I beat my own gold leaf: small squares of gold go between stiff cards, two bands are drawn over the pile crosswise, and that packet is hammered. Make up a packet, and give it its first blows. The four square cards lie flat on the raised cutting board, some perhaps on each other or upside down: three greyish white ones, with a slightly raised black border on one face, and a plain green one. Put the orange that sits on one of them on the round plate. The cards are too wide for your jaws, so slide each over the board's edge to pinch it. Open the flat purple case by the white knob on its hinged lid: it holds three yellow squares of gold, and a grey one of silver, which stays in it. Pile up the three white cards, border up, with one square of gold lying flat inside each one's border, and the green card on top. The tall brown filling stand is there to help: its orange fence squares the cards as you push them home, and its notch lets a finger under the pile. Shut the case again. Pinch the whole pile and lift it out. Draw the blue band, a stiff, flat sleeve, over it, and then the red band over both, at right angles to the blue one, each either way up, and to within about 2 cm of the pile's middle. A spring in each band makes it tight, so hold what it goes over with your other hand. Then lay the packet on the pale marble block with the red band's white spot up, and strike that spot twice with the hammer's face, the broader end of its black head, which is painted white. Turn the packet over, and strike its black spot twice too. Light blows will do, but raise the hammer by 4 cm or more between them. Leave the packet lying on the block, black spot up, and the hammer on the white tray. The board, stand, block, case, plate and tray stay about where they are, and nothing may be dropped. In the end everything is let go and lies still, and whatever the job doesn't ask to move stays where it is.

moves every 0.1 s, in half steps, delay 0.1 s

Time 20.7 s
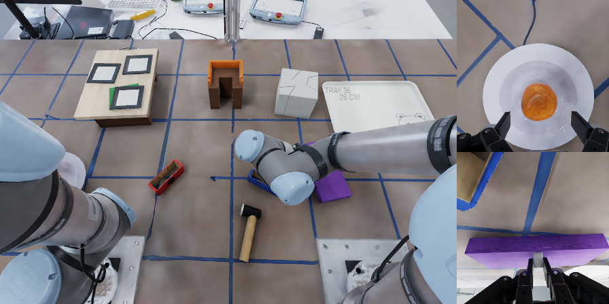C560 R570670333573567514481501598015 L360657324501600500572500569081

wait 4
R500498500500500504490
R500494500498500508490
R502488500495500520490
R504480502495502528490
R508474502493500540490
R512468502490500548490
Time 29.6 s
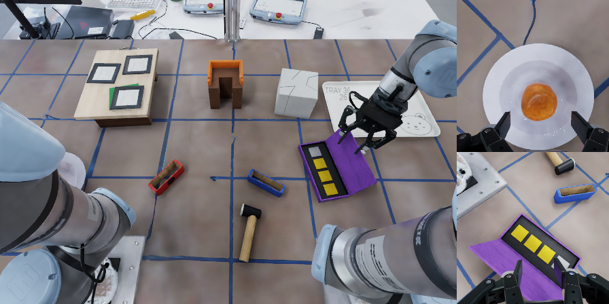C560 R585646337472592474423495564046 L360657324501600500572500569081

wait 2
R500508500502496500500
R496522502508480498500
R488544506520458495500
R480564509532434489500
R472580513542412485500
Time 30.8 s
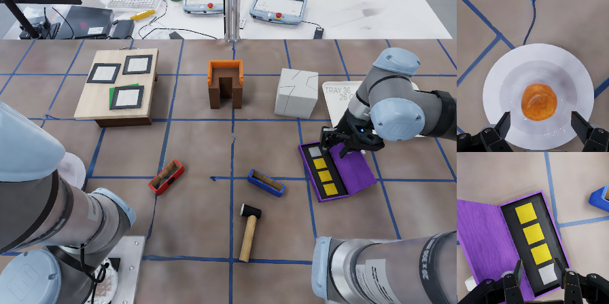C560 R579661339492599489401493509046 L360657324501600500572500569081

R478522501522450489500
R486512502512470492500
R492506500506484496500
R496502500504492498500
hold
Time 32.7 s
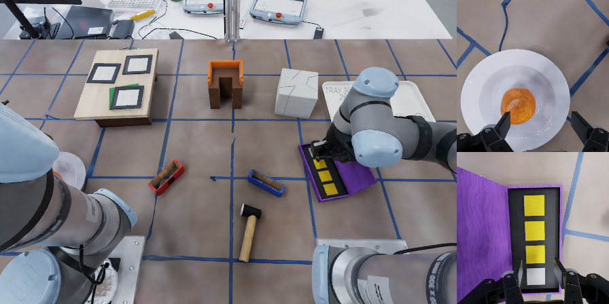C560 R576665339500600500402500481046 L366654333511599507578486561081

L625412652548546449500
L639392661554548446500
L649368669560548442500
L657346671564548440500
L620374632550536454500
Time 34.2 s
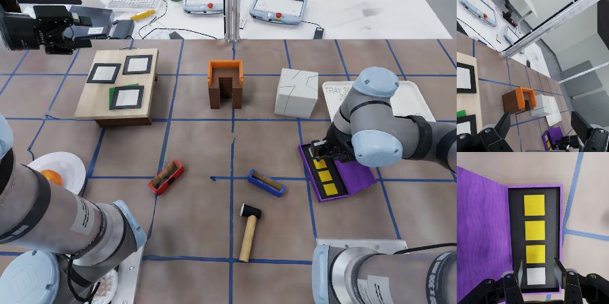C560 R576665339500600500402500481046 L418590394582532548549417473081

L546302614555490456500
L538296615555484456500
L526300613553480458500
L517314607549476462500
L507332598543474465500
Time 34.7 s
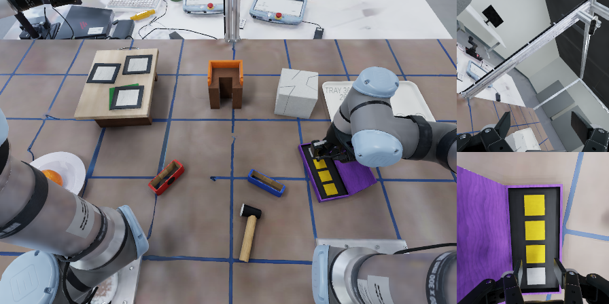C560 R576665339500600500402500481046 L425561411582499557532419451081

L499354588537474469500
L494376578531476475500
L492398566525478479500
L490422552519482483500
L493444538512486488500
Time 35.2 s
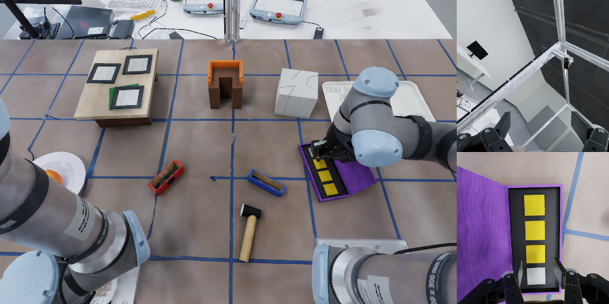C560 R576665339500600500402500481046 L425540424573475564527425440081

L495466524508490492500
L498480514504494496500
L500490508
L500496504
hold
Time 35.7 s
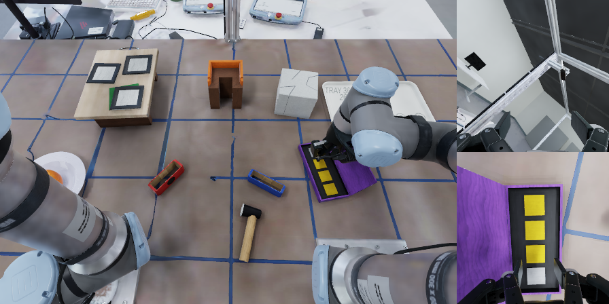C560 R576665339500600500402500481046 L424534427568469566527426438081

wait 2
L500502502
L498506506500498498500
L496512514498494496500
L491522524498488496500
L487536534496480494500
L483550543494474496500
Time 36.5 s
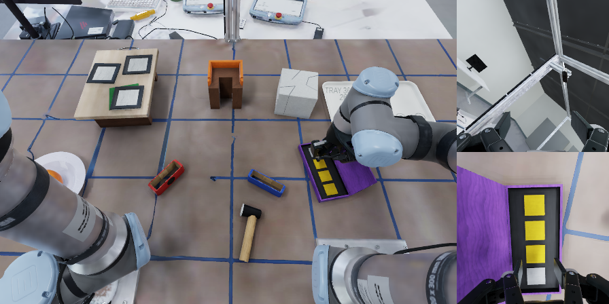C560 R576665339500600500402500481046 L424535429566469568527426439081

L478568551490468496500
L476588559486462500500
L474608563482458503500
L472632563476454511500
L472656559467452519500
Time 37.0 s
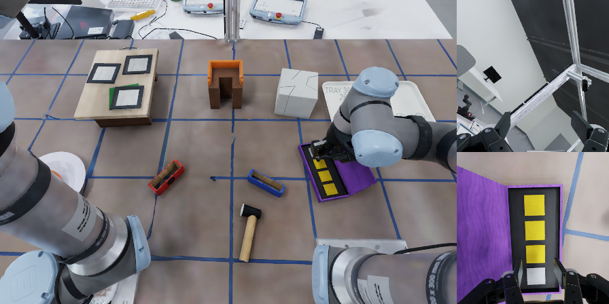C560 R576665339500600500402500481046 L420546437553472580536422449081

L472678551461450527500
L475700537453452537500
L479718519445456544500
L482734497438460554500
L487742476432468562500
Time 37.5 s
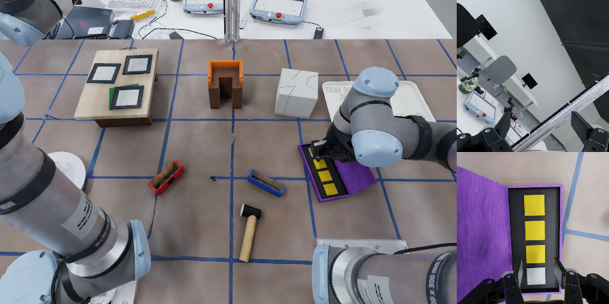C560 R576665339500600500402500481046 L416573445533496594557421477081

L492744450426478568500
L496740426422488572500
L499728404420498573500
L502712386418508573500
L502692372418516571500
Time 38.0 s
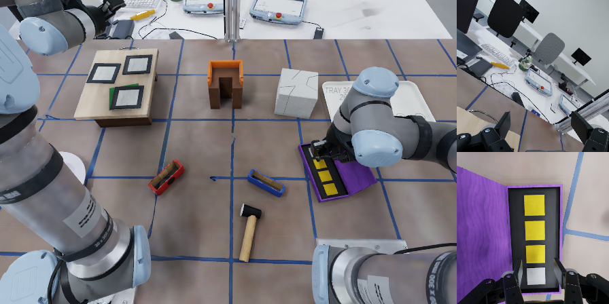C560 R576665339500600500402500481046 L415609437515540590582444511081

L500670364420524567500
L500644360424528562500
L500620364430532554500
L498596374438532546500
L498574390447530538500
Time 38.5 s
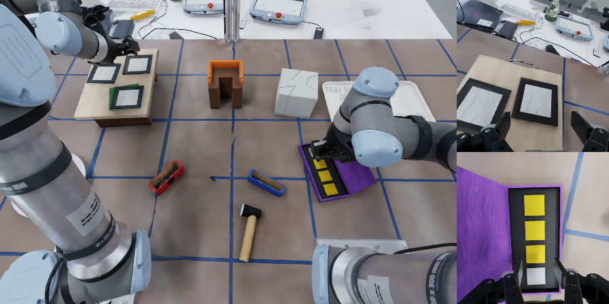C560 R576665339500600500402500481046 L415634418504576565597481517081

L497554410457526531500
L498536434469520521500
L499522458480512513500
L499512476488508508500
L500506488494504504500
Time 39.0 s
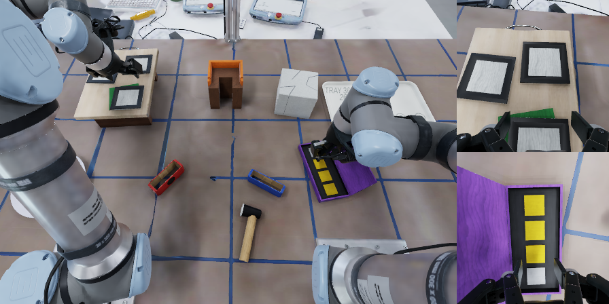C560 R576665339500600500402500481046 L415642405498588548600498506081

L500502494
hold
hold
hold
hold
L500504502500500500481
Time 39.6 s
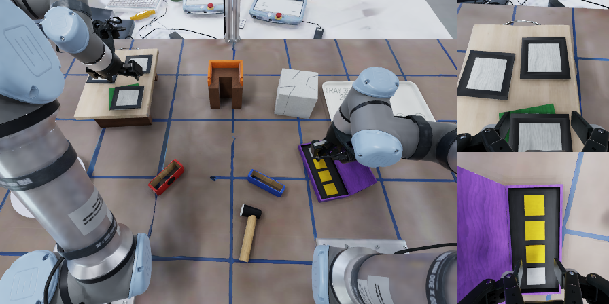C560 R576665339500600500402500481046 L415643404498589546600500505081

L500506504500500500481
L500514508500500500481
L500520514
L499526518500500500490
L499530522
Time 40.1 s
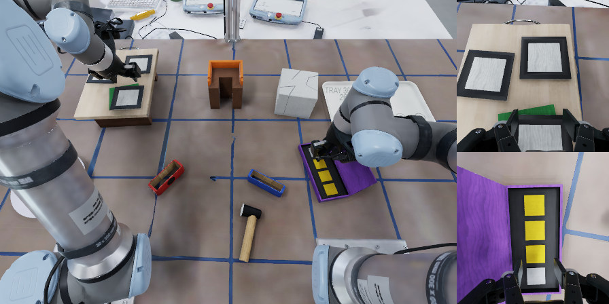C560 R576665339500600500402500481046 L415644405498589546600500505062

L499532522
L499534522
L499530520
L499528516
L500522510
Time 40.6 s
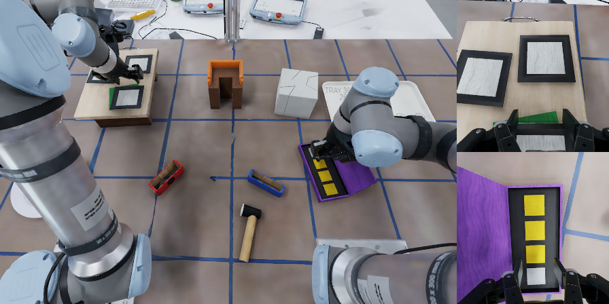C560 R576665339500600500402500481046 L415649408498589546600500505062

L500520506
L500514500
L500510496
L500506492
L500504490
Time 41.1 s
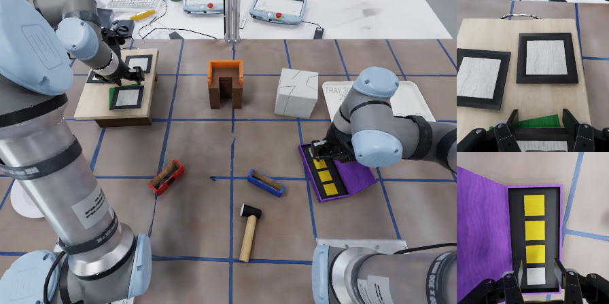C560 R576665339500600500402500481046 L415651408498589546600500505062

L500502490
L500498492
L500496492
L500496490
L498496486
